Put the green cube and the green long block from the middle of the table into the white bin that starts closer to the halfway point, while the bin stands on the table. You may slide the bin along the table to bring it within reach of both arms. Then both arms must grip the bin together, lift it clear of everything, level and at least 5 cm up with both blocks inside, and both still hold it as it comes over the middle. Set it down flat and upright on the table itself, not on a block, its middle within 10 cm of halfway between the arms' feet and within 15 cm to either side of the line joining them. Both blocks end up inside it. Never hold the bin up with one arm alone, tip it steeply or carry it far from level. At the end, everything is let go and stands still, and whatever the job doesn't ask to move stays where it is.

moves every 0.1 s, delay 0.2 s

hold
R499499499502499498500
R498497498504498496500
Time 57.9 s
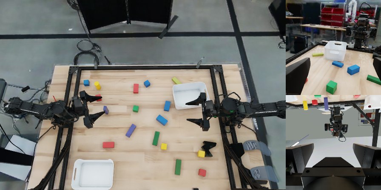C565 R551725331401513503496494400080 L448717338596499528528493404079

R497497496506497493500
R496496495507497491500
R494495495509496489500
R492495495510494488500
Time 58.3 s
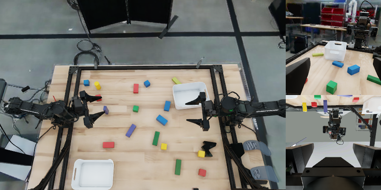C565 R550724330402521501499501400080 L448717338596499529528493404079

R490495494511493487500
R488496492512492486500
R485496491513491485500
R483498491514489484500
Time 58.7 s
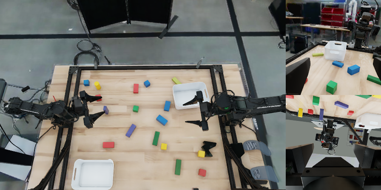C565 R546722327408538496510516402080 L448717338596499529528493404079

R481501490514488482500
R479504489514487482500
R477506489513486482500
R476509488513484482500
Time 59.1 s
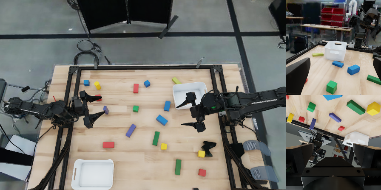C565 R540722324419558493529528408080 L448717338596499529528493404079

R475512487512483482500
R474515488511483483500
R476519487510483483500
R477522487509483483500
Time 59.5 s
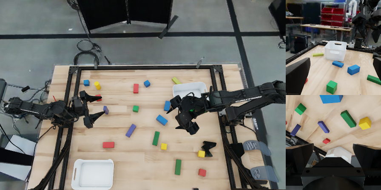C565 R531727320439578489555533423080 L448717338596499529528493404079

R479524487507483484500
R480525488506483485500
R483527488505483485500
R486527489504484486500
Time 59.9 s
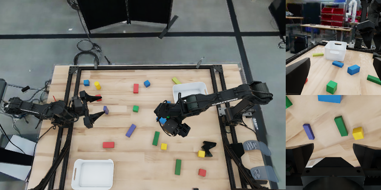C565 R522735315461591487578525443080 L448717338596499529528493404079

R488527490504486488500
R489525491503488489500
R492524492502489490500
R494520494501490492500
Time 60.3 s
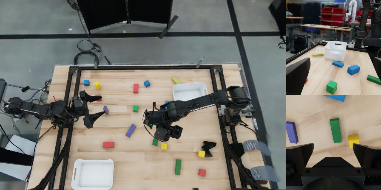C565 R517746310482597486592511462080 L448717338596499529528493404079

R496516495501492494500
R497511497500495496500
R499507497500497497500
R499503499
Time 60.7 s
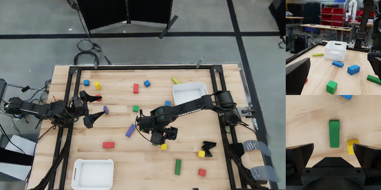C565 R515754308495599486597501475080 L448717338596499529528493404079

hold
hold
hold
hold
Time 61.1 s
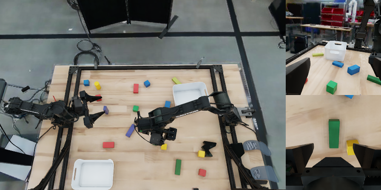C565 R515755307497599486597500475080 L448717338596499529528493404079

hold
R500515499500500500475
R500530499500500500475
R501527500500500499485
R501519499
R501518499
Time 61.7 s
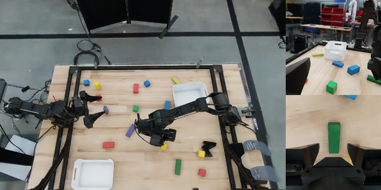C565 R514762307496599486597500475056 L448717338596499529528493404079

R502513500500500499460
R500504499500499500460
R500499499500500500467
R501499500500500500485
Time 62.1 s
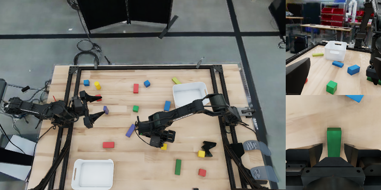C565 R515768307498599486597499476024 L448717338596499529528493404079

R500500500500500500485
R500500500500500500485
R500489501
R501478501500502500490
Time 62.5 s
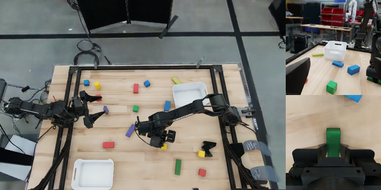C565 R515767307497599486597499476024 L448717338596499529528493404079

R505463507500504500490
R511456514500504499490
R508472511
R503491503
